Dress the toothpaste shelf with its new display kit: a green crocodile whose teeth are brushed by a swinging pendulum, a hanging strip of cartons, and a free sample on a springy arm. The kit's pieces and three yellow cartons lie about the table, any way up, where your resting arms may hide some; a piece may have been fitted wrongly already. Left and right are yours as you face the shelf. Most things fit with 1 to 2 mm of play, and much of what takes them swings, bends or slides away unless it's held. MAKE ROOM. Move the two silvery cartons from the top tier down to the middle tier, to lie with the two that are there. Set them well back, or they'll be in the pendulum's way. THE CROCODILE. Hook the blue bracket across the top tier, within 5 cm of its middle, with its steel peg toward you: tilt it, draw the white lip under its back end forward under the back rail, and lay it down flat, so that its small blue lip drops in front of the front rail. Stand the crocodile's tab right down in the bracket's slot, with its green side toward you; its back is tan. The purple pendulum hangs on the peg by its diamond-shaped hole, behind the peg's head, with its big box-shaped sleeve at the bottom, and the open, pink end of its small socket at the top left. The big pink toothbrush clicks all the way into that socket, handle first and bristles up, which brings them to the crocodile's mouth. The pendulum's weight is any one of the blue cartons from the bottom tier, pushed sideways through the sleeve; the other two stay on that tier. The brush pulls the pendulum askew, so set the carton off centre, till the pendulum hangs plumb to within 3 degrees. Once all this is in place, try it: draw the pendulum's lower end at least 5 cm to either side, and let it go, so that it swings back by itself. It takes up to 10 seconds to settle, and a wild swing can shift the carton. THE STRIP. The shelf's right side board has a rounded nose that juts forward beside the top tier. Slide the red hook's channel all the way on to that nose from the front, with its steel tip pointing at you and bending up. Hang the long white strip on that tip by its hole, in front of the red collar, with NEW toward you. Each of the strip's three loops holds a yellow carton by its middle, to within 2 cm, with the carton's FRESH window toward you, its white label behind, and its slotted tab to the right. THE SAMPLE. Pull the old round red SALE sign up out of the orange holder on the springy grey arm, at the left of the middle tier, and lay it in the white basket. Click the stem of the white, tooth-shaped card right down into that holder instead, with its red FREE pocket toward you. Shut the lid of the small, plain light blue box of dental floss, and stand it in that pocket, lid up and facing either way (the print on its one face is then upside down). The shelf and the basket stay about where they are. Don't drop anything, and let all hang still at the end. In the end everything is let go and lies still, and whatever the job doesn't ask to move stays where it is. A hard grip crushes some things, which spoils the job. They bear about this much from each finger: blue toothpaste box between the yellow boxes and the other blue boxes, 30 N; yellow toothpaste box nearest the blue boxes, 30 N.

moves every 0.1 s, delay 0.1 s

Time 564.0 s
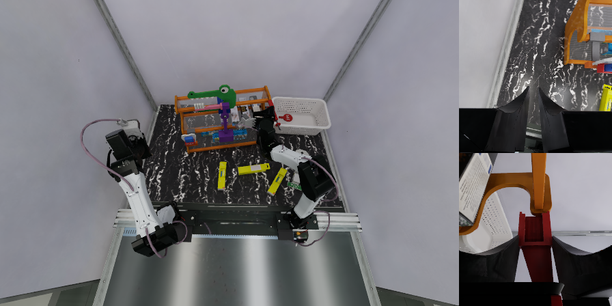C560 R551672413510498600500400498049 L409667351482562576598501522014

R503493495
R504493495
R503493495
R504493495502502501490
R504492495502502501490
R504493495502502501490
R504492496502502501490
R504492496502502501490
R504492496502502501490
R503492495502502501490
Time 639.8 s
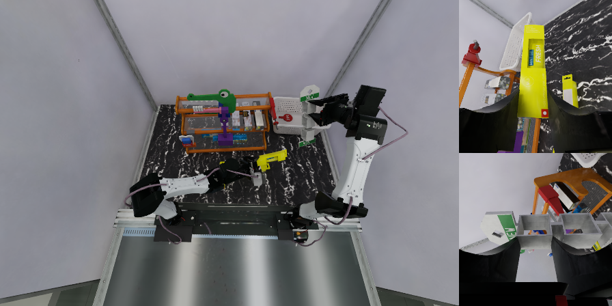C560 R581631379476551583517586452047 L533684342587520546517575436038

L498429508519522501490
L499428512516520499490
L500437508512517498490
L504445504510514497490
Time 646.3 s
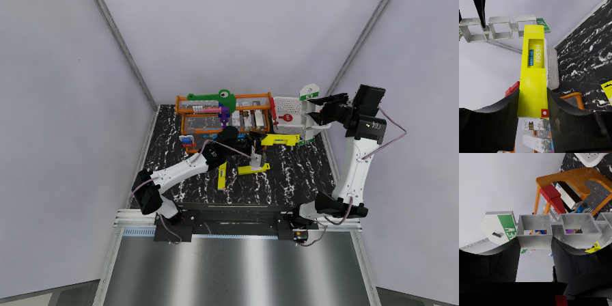C560 R580631380475550583516587453047 L538657353595515527500587451038

R481503490 L498497499
R480505488 L499497499
R482504489 L498497499
R484504490 L498497499
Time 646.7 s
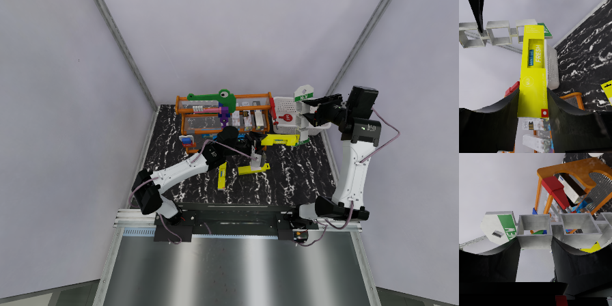C560 R575630378474549583517587454047 L538657353595515527500587451038

R482505489497499504490 L499497499
R480506488496498506490 L498497499
R483507488495498507490 L499497499
R486506488495498508490 L499496499
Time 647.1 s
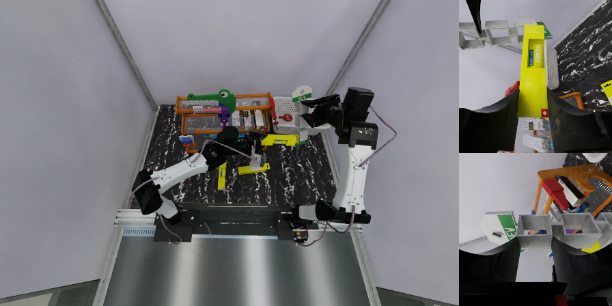C560 R573630377479548585520587456047 L538657353595516527500587451038

R488507483494497509490 L499496499
R489507478494496509490 L499496499
R490508473494496509490 L499496499
R491509470494496509490 L498496500
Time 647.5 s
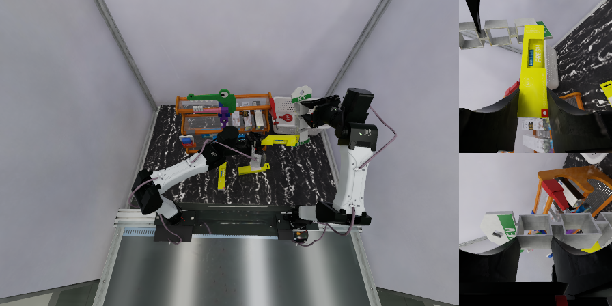C560 R573630376480548586520588456047 L538658353595516527500587450038

R491509468494496509490 L498496502
R491509469493495509490 L497496503
R493510477493501508490 L497496503
R498512488492508506490 L497497503
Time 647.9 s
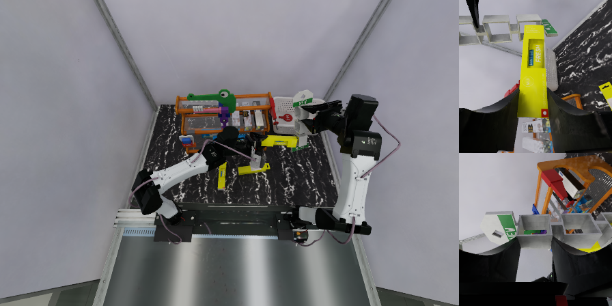C560 R572629370476546585517589457047 L539657352596515525499587451038

R495514490491510506490 L496498505500497500490
R492514490492509505490 L495499506500497500490
R490514492492511506490 L495499506500497500490
R488513493491513508490 L495498506500497500490
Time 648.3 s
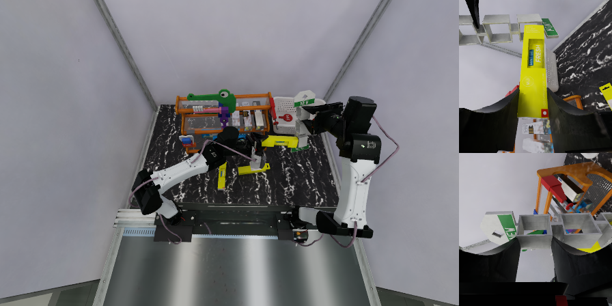C560 R573628369485547587513588455047 L539657351596515524499587451038

R487513495491514510490 L496498505500497500490
R486512497491515512490 L496498505500497499490
R485510498492512514490 L496497505501497499490
R482509499493508514490 L497497505501497499490
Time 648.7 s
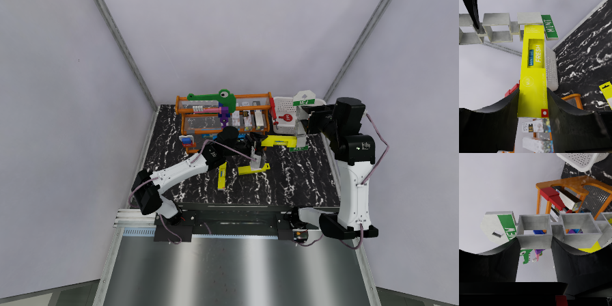C560 R573629369500547588510588453047 L538657352596515525499587451038

R481508500493504515490 L498497504
R477507501494501515490 L498496504
R474505500495498516490 L499496504
R471504500495497516490 L499495503
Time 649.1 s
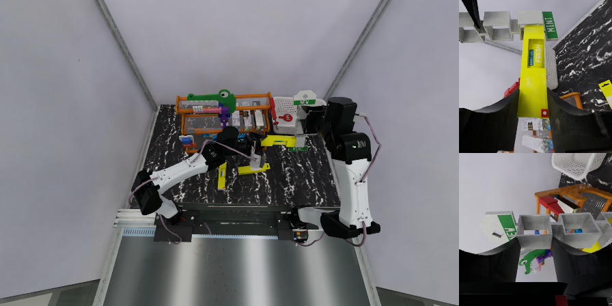C560 R574630371509549587506587451047 L538658353595517526499587450038

R469503499496496516490 L500495502
R469502498496495516490 L500494501
R471502497496494517490 L501495501
R472502496496493518490 L501494500
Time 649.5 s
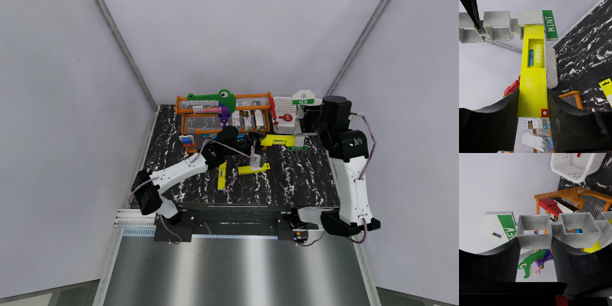C560 R573631371512549586507586450047 L537658353595517527499587450038

R472502496497493518490 L501494500
R472502496497493518490 L501495500
R472502496497493518490 L501495500
R472502496497493518490 L501495500
R472502496497493518490 L501494500
R472504495497488516490 L501495500
R473505494498483513490 L501495500
R475508493497480511490 L501495500
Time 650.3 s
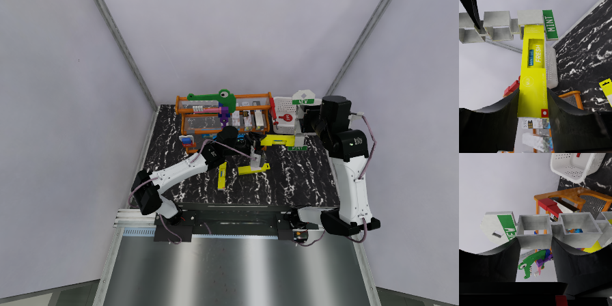C560 R573631372512549586506586450047 L537658353595517527499587450038

R476510492498478509490 L501495500
R478513491498478505490 L501495500
R481515491497479503490 L501495500
R488517492497482501490 L501495500
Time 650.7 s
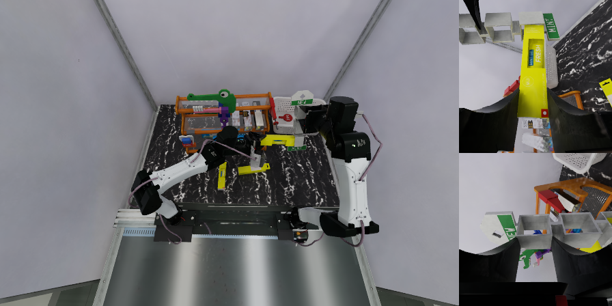C560 R572631371500549587509587451047 L537657353595516528499587450038

R494518493496485500490 L501497499
R498519494496490498490
R499519494495493497490
R498519494496495496490 L499498502
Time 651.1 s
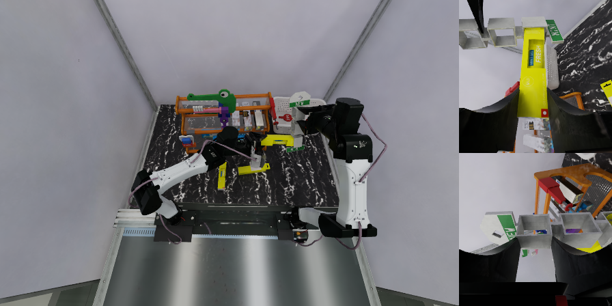C560 R570632371488548587511588453047 L538657353595516527500587451038

R499519494495496496490 L499498502
R500520493495497496490 L499498502
R500519492495497496490 L499497502
R500520492495497496490 L499497502
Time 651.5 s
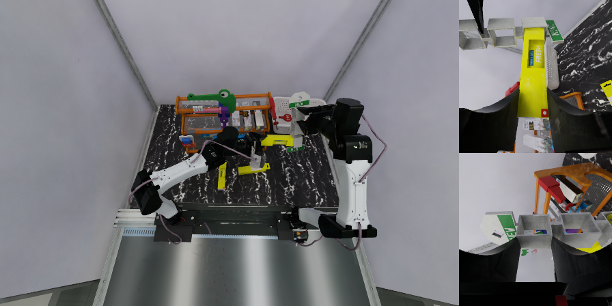C560 R569632370487547587512588454047 L538657353595516527500587451038

R500519493494501499490 L499497502
R500519494493505501490 L499497502
R500518495492507503490 L499497502
R499518495492509504490 L499498502
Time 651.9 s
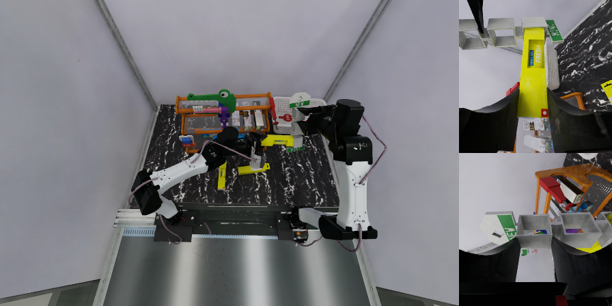C560 R570631370489546588511588455047 L538657353595515527500588452038

R498517497491508505490 L499498502
R495516497491507506490 L499498502
R493515498491506507490 L499499501
R491513498492505507490
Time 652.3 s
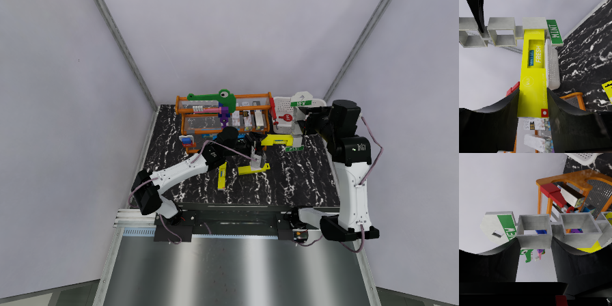C560 R571631370496546588505589454047 L538657353595515528500588452038

R492514498492503506490
R495515497492502503490
R499516497492501501490
R499517497492501500490
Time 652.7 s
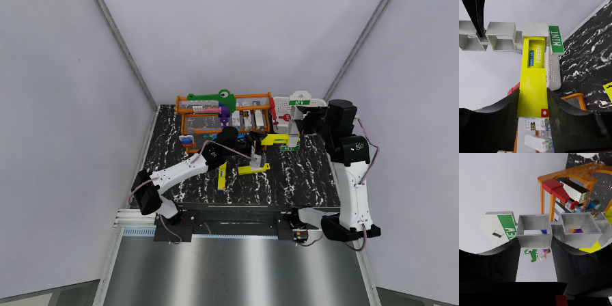C560 R568630370495547588499588453047 L538656353595514528501588452038

R499517497493500499490 L499502500
R499517497493500499490 L499502499
R499517497493500499490 L500502499
R499517497493500499490 L500502499
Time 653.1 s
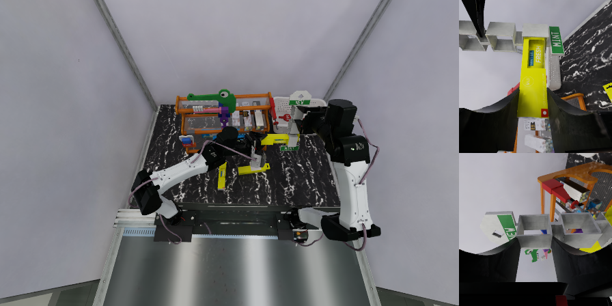C560 R568630370495547588498588453047 L538656353595514528501588452038

R499517497493500499490 L500502499
R499517497493500499490 L499502499
R499517497493500499490 L500502499
R499517497493500499490 L500502499
R499516497493499499490 L500502499
R499515497494499498490
R500514498494499498490
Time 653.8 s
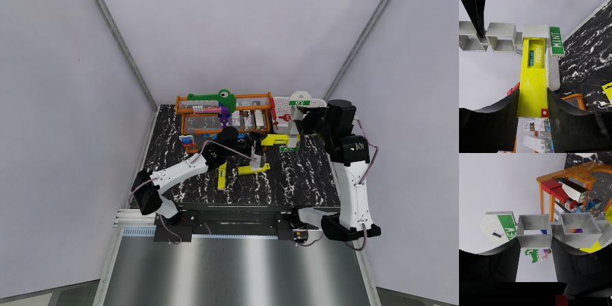C560 R568631370496548588497588452047 L538657353595514527501587451038

R500513498495499498490
R500513498495499498490
R500512497495499498490
R500512497495499498490
R500512498495499498490
R500512498495499498490
R500512498495499498490
R500511497496499498490
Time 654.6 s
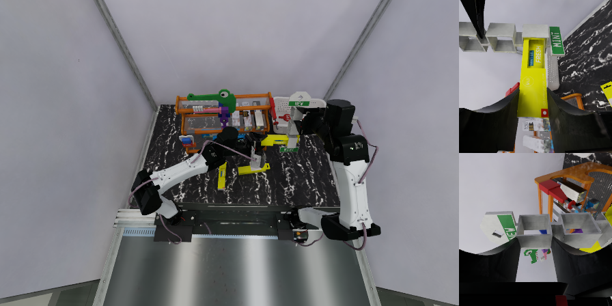C560 R568632370496549587497587451047 L538657352595515527500587451038

R500510497496499498490 L499498501
R500510497496499498490 L500498501
R500509497497499498490 L500498500
R499507499496502498490 L500497500
R498506501496505498490 L500498500
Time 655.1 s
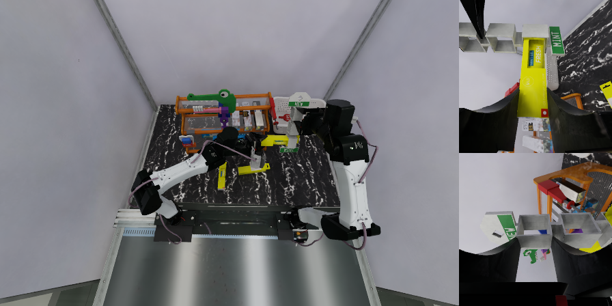C560 R568632370496550587497587450047 L538657352595515526500587451038

R494502502497506498490 L500497501
R492498503498506499490 L500496501
R491497501499505499490 L500496501
R490496500500505500490 L500496501
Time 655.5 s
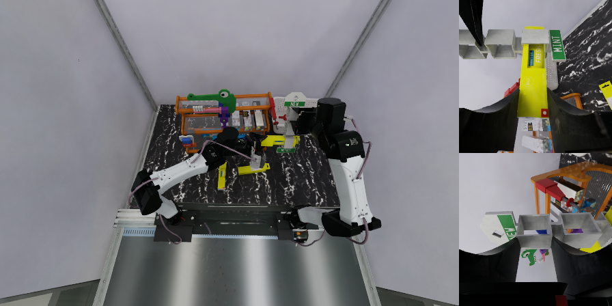C560 R564633371498552585498585448047 L538658352595515526500587450038

R490497499501504500490 L500497501
R489497499501504500490 L500497501
R489497500501503500490 L500497500
R490497500 L500497501
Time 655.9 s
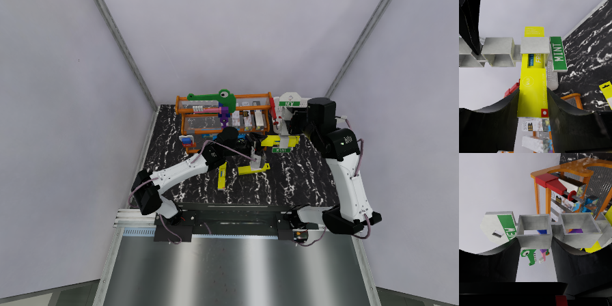C560 R559633371500552585498585448047 L538657352595515526500587450038

R492498500 L500497501
R497498500 L500497501
R497498500 L500497501
R496498500500501501490 L500497501
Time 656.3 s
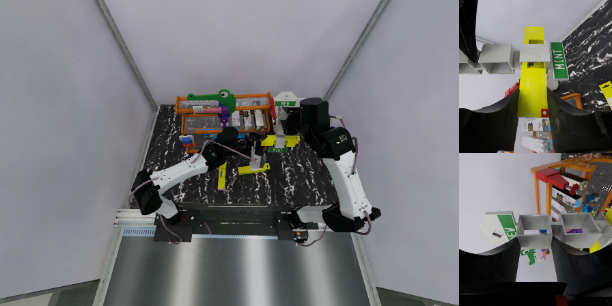C560 R556633371500552586498586448047 L538657352595515526500587451038

R494498500 L500497501
R492498500 L500497501
R494498499 L500497500
R497499499 L500497500
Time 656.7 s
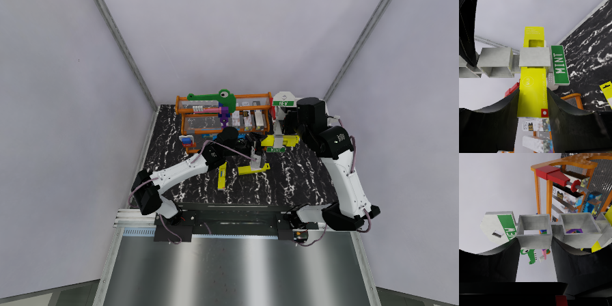C560 R554632371500552586497586448047 L538657352595515526500587451038

L500497500
R501499499 L500498501
R501499499 L499498501
L500498501
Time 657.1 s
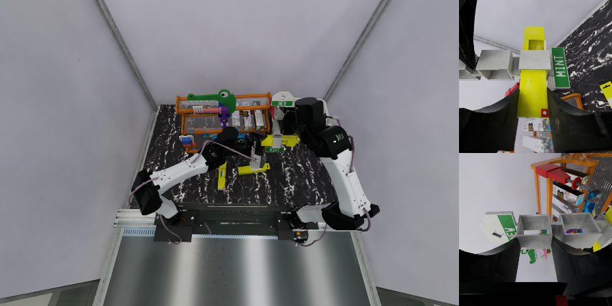C560 R553632371500552586497586448047 L538657352595515526500587451038

R502499499 L500498500
L500498500
L500498500
L500498501
L500498501
L500498501
L500498500
L500498500
L500498500
L499498501
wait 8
R501495501502500500490 L500508499498501502514
R502490502504501502490 L500516497496501504510
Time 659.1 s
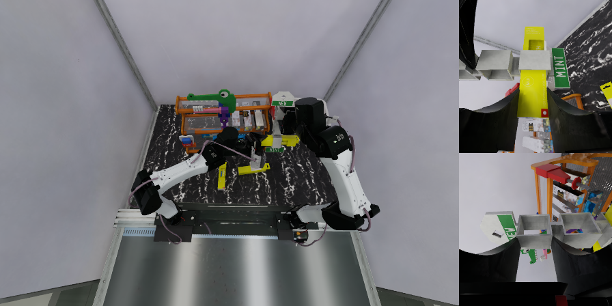C560 R553632371500552586496585448047 L538657352595515526500587451038

R503486502505501503490 L501523496495501506508
R503479504507502504490 L501533495493502508500
R503479504507502504490 L501533495493502508500
R502480504507501504490 L500532496493502508500
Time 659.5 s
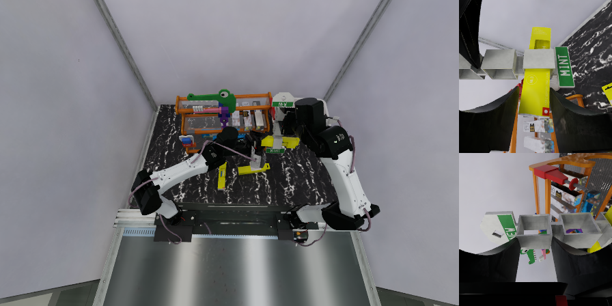C560 R554632370500553585497585447047 L538656352596513526501588452048

R501485506506501503490 L488530495493501508500
R500488506505501503490 L476528493493501509500
R499488506505501503490 L476528493493501509500
R499489506505501503490 L472527492493501508500
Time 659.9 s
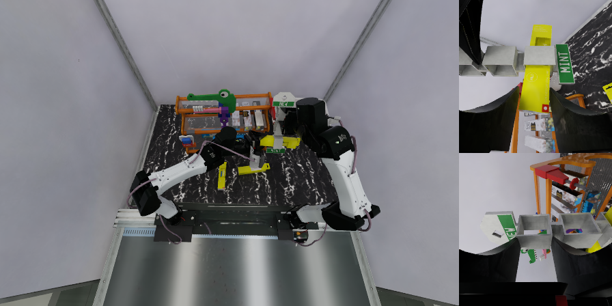C560 R554632370500552585496585448047 L536655352596513527502588452048

R500490506505501502490 L474527492493501508500
R500493506504500501490 L475528492493501508500
R500493506504500501490 L481530493493502508500
R500493505504500500490 L484531494493502508500
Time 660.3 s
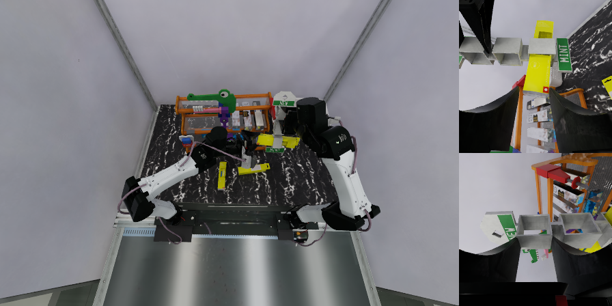C560 R554631370500552586495585448047 L529652351595511528503588453048

R499495505503500500490 L486531495493502508500
R500495505503500500490 L486530495493501508500
R500495505503500500490 L486530495493501508500
R500496505 L487529495493501508500
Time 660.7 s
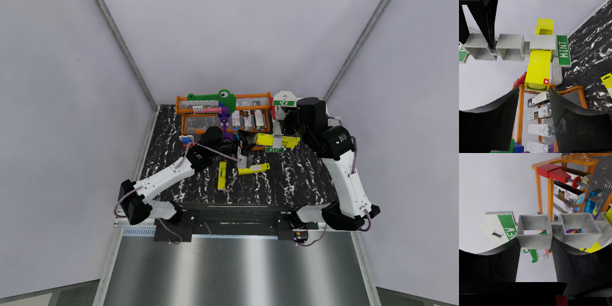C560 R554631370500552586494586448047 L525652350595511528503588453048

R500496505 L487529496493501508500
R500497505 L488529496493501508500
R500497505 L490530497493501507500
R500497505 L493531497493501507500
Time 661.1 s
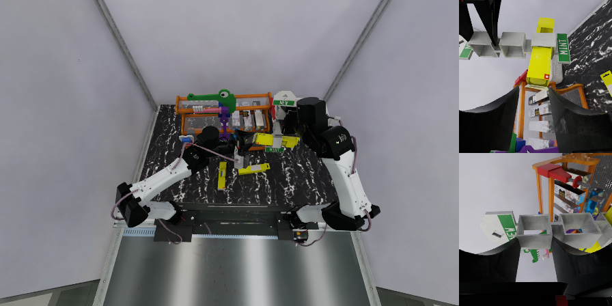C560 R554631370500551586494586449047 L523650350595511528503588453048

R500497505 L495532497493501507500
R500497505 L497534497493501508500
R499493506504500501490 L499539498491502509500
R498491508505500502490 L500543499490502510500
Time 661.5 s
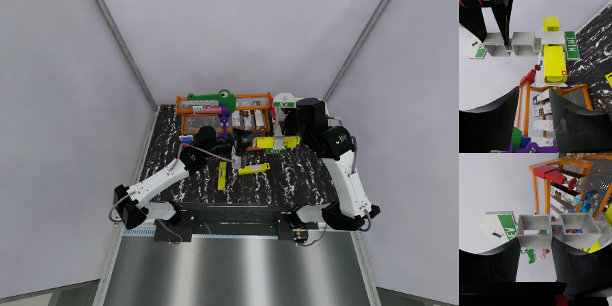C560 R554632369501553585497585447047 L521647349596508529506590456048

R498491508505500502490 L500544499490502510500
R498490508505501503490 L500544499490502510500
R498490508505501503490 L501544498490502510500
R498490508505501503490 L501544498490502510500
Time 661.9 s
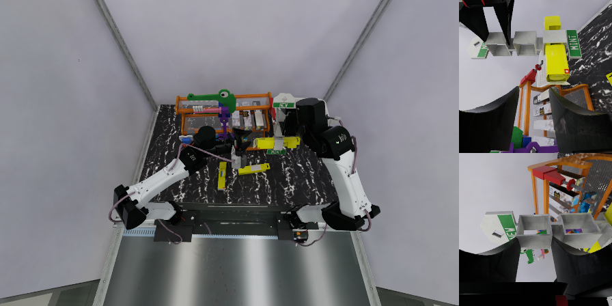C560 R554633369501554584498584446047 L521647349595508529506590456048

R498489509506501503490 L501544498490502510500
R498488509506501503490 L501545498490502510500
R498488509506501503490 L501545498489502510500
R498488509506501503490 L500541498490502510500
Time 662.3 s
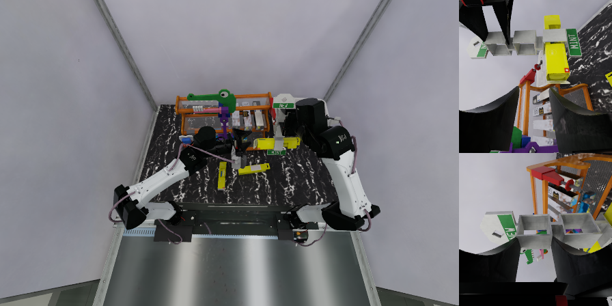C560 R554633369501554584498584446047 L521648349595509529505590456048

R498488509506501503490 L501536498491502509500
R498488509506501503490 L500536498491502509500
R498488509506501503490 L500536499491501509500
R498488508506501503490 L500536499491501509500
R498489507505500503490 L500536499491501509500
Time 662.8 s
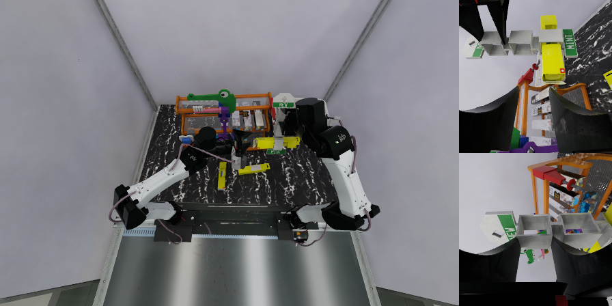C560 R554632370501553585497585447047 L521649349595509528505589455048

R498493505504500502490 L500536499491501509500
R499495503503500501490 L500536499491501509500
R499497503 L500534499491501508500
R499498502 L501528499493501507500
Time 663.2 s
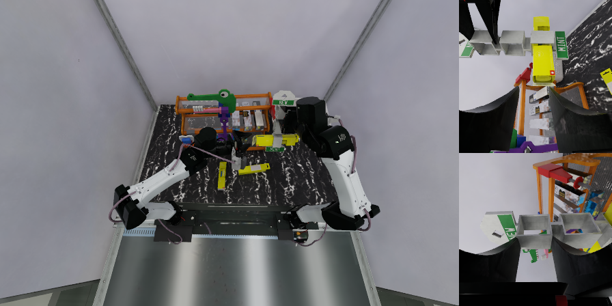C560 R553631370500551586496586449047 L521652349595512528503588453048

R500498502 L501520499495501505500
R500499502 L501512499496501503500
R500499502 L501510499497501502500
L501509499497501502500
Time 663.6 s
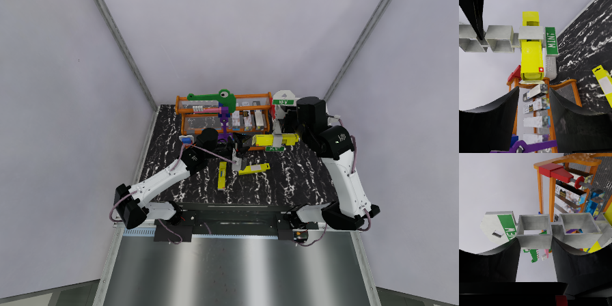C560 R553630371500551586496586450047 L521655349595516527500587451048

L501509499497501502500
L501509500497501502500
L501509500497501502500
L501509500497501502500
L501508500497501502500
L502509499497501502500
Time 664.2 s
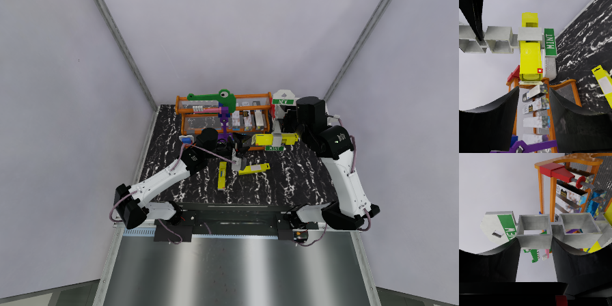C560 R553630371500550587496587450047 L520656349595516527499587450048

L502509500497500502500
L502508500498500502500
L502508500498500502500
L502508500498500502500
L501508500497500502500
L501507500497500502500
L501506500497501502491
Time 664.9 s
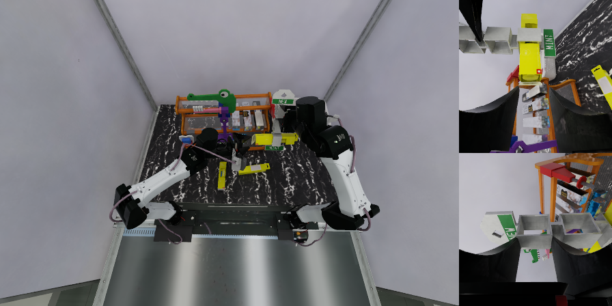C560 R553630371500550587496587450047 L520656349595517527499587450048

L501503500498501502491
L501501501498500501482
L501498502499500501482
L501494502499500500482
